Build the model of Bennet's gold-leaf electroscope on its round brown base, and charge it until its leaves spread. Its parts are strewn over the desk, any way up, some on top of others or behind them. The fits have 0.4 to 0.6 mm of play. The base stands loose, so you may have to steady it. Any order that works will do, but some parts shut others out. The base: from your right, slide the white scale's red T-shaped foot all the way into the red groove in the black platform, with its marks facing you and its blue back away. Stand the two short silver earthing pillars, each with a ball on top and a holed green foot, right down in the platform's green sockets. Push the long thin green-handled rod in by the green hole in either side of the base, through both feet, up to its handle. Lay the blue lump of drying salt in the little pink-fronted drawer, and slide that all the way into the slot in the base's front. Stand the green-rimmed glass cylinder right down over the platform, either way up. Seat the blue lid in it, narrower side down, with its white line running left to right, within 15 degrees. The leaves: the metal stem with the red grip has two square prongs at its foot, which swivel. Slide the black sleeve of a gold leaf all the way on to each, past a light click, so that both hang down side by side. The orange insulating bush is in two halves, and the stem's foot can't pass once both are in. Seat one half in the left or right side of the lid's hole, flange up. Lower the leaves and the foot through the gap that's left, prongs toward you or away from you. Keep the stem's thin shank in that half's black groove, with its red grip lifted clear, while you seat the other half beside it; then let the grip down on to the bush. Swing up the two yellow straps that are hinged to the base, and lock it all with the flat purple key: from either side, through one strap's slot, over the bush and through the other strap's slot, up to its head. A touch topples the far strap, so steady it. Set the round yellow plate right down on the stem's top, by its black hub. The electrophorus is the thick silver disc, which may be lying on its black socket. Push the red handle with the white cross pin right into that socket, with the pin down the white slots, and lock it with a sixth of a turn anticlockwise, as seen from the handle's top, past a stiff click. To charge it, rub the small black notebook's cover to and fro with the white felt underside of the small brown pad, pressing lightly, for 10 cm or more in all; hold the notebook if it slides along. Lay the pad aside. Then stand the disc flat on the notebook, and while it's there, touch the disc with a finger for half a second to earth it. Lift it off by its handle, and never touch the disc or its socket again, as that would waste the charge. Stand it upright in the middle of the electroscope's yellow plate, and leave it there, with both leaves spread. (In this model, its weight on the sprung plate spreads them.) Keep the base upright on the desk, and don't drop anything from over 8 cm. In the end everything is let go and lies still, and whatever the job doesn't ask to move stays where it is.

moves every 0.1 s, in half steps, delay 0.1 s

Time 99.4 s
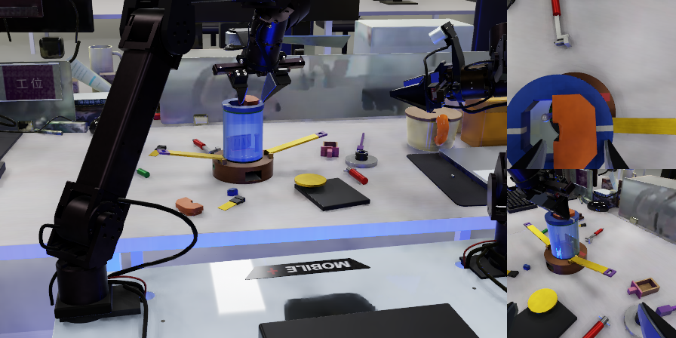C520 R562563522413518546546500589087 L501575538484586548594499534041

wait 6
L502482492
L503466486
L486458499500498498500
L466462516499494496500
L432484545498490491500
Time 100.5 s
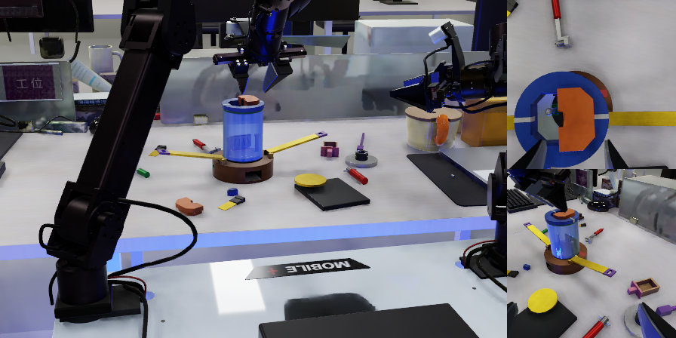C520 R562563522413518546546500589087 L500569537485586548594497534041

L405506566496488491500
L401522576496490489500
L413528574500492488500
L453554570502496490500
L483580572504498493500
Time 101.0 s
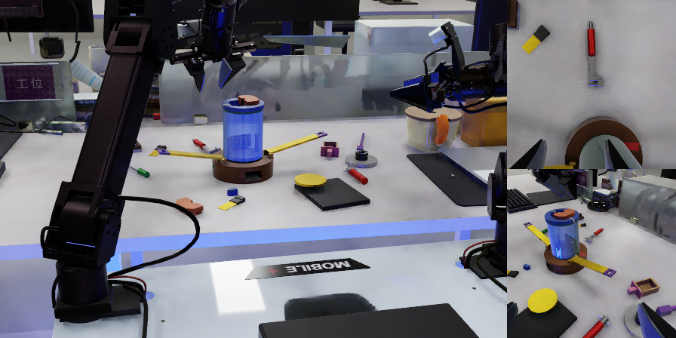C520 R562563522413518546546500589087 L479573552487589544589491544041

L501606567504500493500
L499612565506498493500
L497586555507498495500
L495564544507498497500
L499526526507500497500
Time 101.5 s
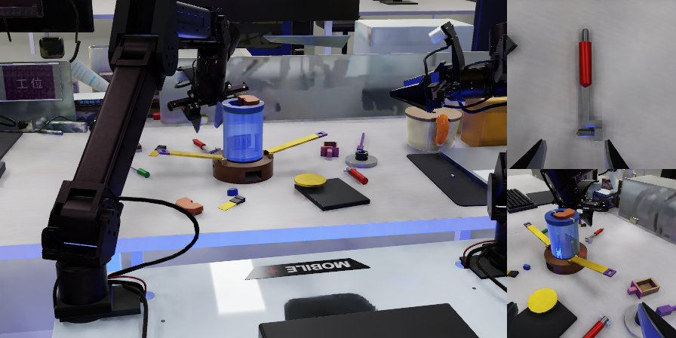C520 R562563522413518546546500589087 L477597565490589544588488546041

L501506515
L500494508
L499492506
L499492506
L499492506
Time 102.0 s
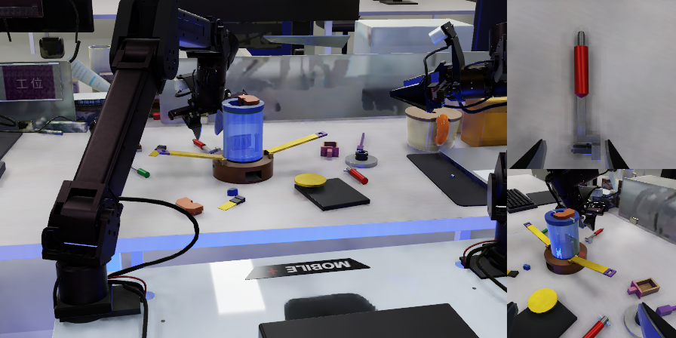C520 R562563522413518546546500589087 L477601567490589545588487545041

L499492506
L499492504
L500494502
hold
hold
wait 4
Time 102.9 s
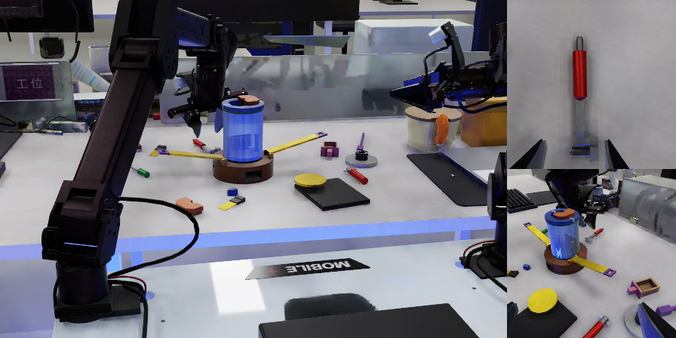C520 R562563522413518546546500589087 L477600567491588546588486545041

hold
L499510504498500500484
L498518510498500500484
L497530514498500500490
L498540512
L500536512
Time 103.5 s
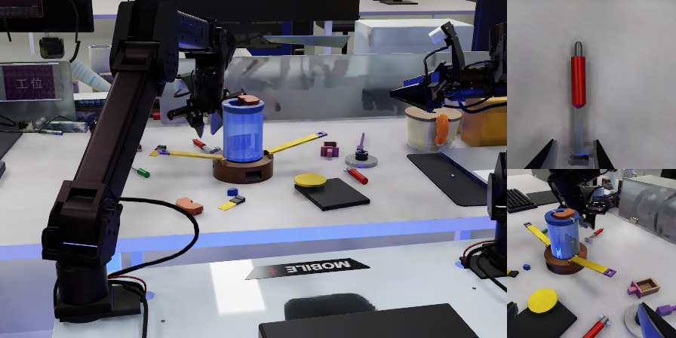C520 R562563522413518546546500589087 L477602569491588546588485545025

L500522510
L500518508
L500520508
L500524508
L499522506
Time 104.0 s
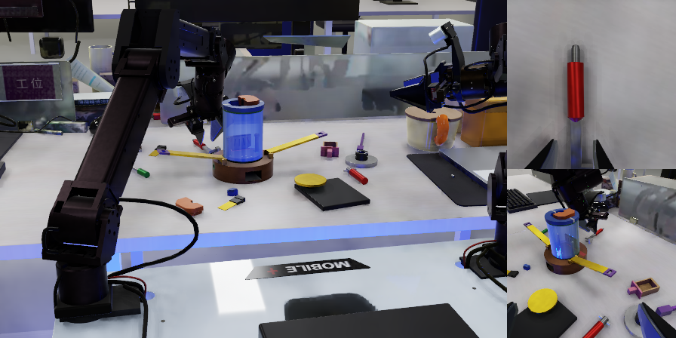C520 R562563522413518546546500589087 L476605571491588546588485545025

L498520508
L498520508
L499518504
L500514502
L502510500
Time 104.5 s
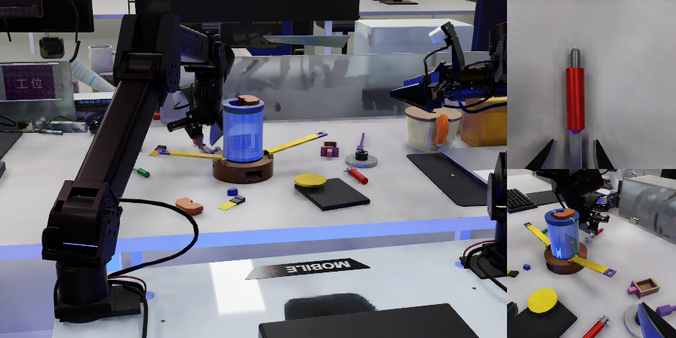C520 R562563522413518546546500589087 L476608572491588546588485545025

L502510500
L502510500
L502510498
L500508498
L500504498
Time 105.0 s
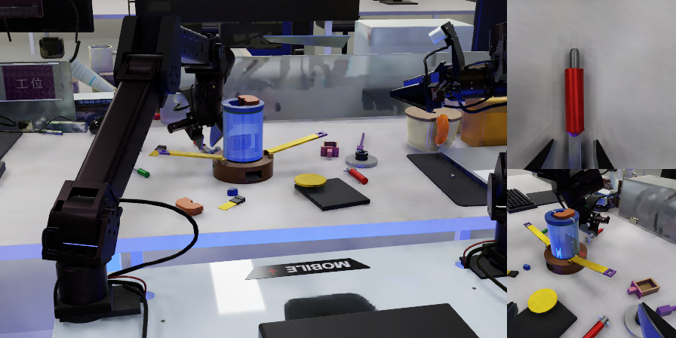C520 R562563522413518546546500589087 L476609573491588546588485545025

hold
L500502498500500500475
L500502498500500500475
L502500500500500500488
L502498500500500500493
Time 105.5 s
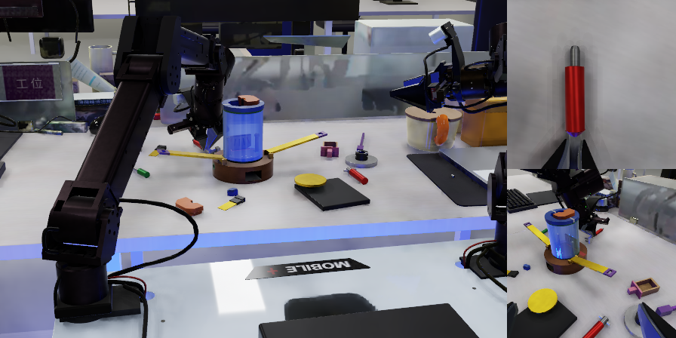C520 R562563522413518546546500589087 L476609572491589545588486545008

L500498500500500500493
L500498500500500500493
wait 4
R485482511494498501460 L500492500
R471462523487496503460 L500484500
R447434538477492503460 L506456501503504496493
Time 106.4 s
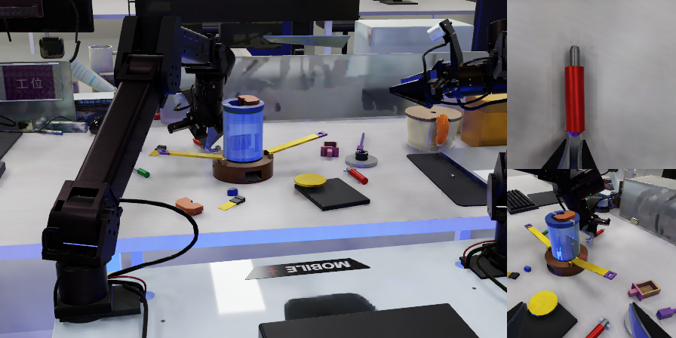C520 R561560524412518544545501589063 L476608572491589545588486545008

R432418545466492505471 L512432502506506493493
R408406542460492504484 L533412507516518483493
R395404536456494503495 L551398510526528473493
R392412521456494503500 L568384506538542465493
R398422512459496502500 L577374501546550462493
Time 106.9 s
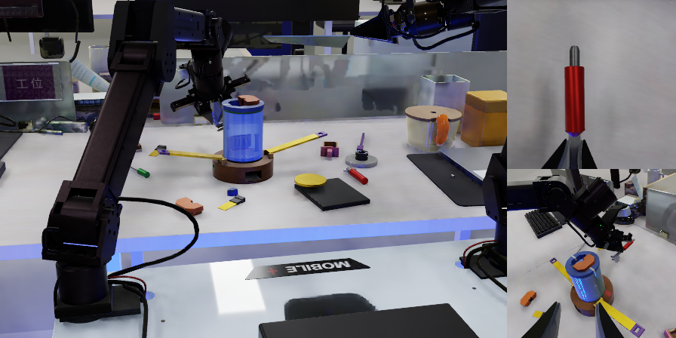C520 R540538533408524530535523591026 L483593573508584554590471532008

R398430498461498500500 L574364488552552464493
R396430489464498499500 L568360477556552466493
R416446483471498500500 L560362457557552473493
R438462485476500499500 L554364444558552475493
R471484494486504499500 L545370428559552479493
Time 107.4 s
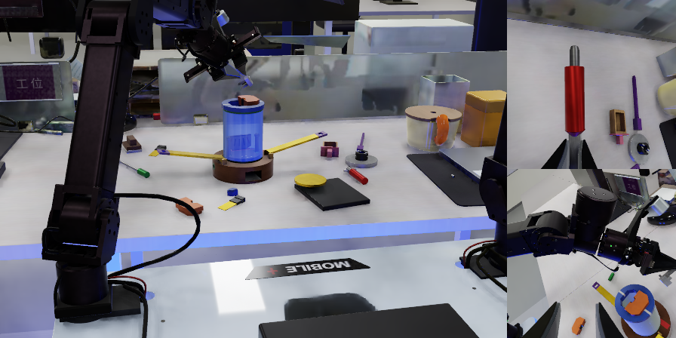C520 R516521531406529517529546584026 L497565565551554567582445483008

R492496500494504499500 L539376416561550482493
L532392413558546485493
L526404413553540488493
L519416398555540491493
L516418383559542492493
